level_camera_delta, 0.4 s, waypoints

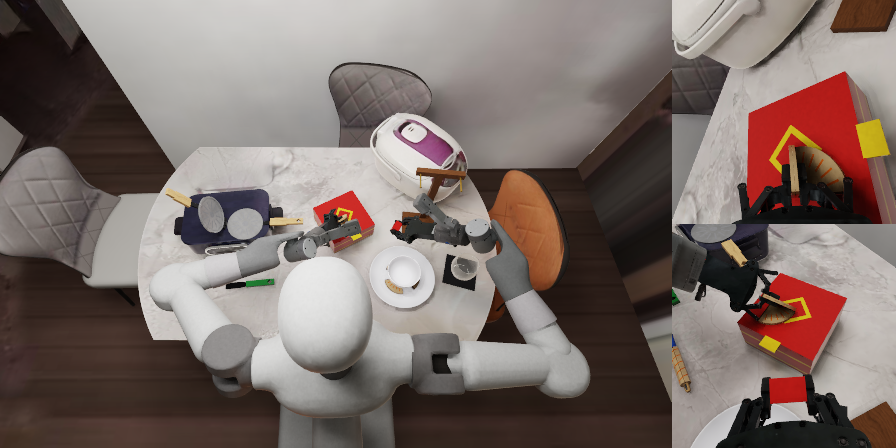R 188 986 510, -74 55 39, 47 0 88, 30. L 6 1075 587, 47 55 69, 37 59 -72, 6. Camera 1202, -1 88 47, 100 1 0

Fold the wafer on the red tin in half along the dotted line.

R499501499500500501488 L504507492524500513494
